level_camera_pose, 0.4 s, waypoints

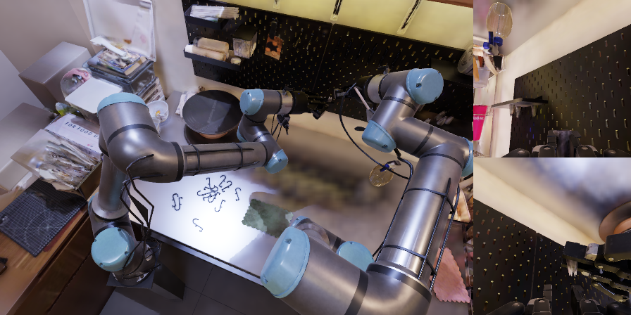R 337 587 657, -23 67 70, -95 0 -31, 23. L 318 645 662, 91 29 29, -30 0 95, 16. Camera 1038, 0 83 56, 100 0 0
R584647414477567570405500469023 L579661416591529529470500595016

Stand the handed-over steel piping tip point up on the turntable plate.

R585646414477567570405500469023 L579661416591529529470500595000
